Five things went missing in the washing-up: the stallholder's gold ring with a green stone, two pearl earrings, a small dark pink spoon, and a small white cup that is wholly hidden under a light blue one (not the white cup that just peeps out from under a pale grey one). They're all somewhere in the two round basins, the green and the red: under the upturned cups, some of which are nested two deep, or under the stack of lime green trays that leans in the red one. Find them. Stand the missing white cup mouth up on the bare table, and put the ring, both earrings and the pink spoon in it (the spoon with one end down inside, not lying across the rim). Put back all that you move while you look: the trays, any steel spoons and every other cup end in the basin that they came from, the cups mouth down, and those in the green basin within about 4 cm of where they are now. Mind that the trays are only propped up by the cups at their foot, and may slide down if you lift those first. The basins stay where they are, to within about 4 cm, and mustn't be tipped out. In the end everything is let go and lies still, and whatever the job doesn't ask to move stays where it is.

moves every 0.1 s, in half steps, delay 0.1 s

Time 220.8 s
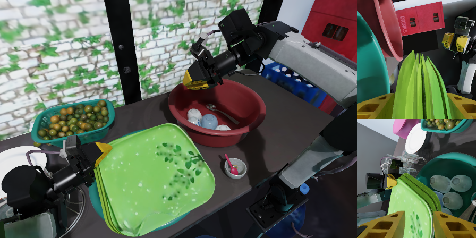C543 R506573367413548488533575558025 L457604333576495565508402483047

R401500463418450539500
R419544460414450524500
R458600463425460500500
R487644465433472478500
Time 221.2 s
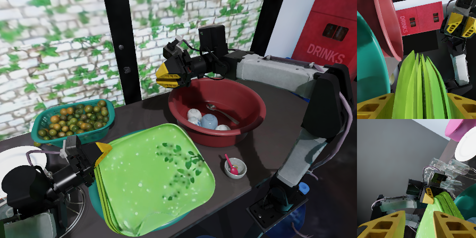C543 R485570368409507458488591541025 L457604333576495565508402483047

R501656474454482476500
R500646480474488486500
R499598484483490490500
R498552486486492491500
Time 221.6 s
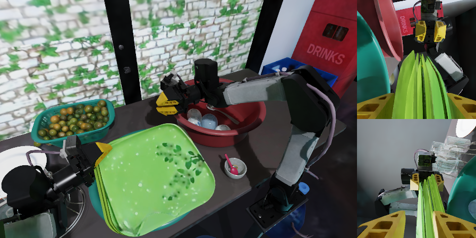C543 R485594366413504451493598520025 L457604333576495565508402483047

R497514488495492497500
R497504488498492499500
R497506488498494499500
R497506488498494499500
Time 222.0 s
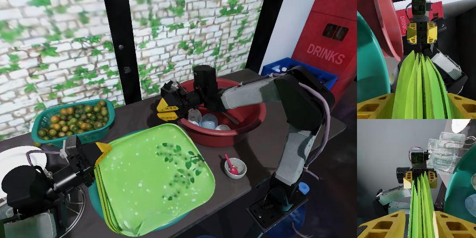C543 R485597366413504450495598517026 L457604333576495565508402483047

R498506490
R498506495
R499504497
hold
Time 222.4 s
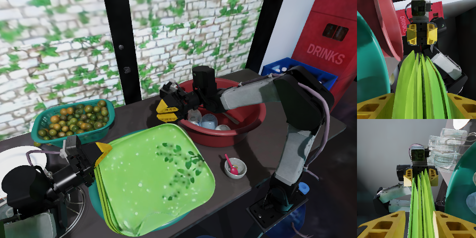C543 R484598365414504448494598516026 L457604333576495565508402483047

hold
hold
R499500502500500500540
R500502500500500500540
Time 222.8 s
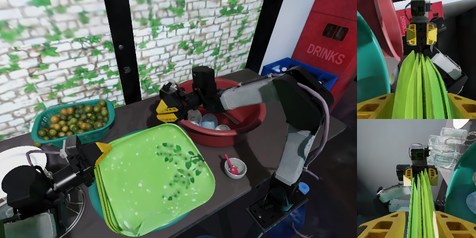C543 R484598364415504448494599516037 L457604333576495565508402483047

R499500502500500500534
R500500500500500500517
R500500500500500500508
hold
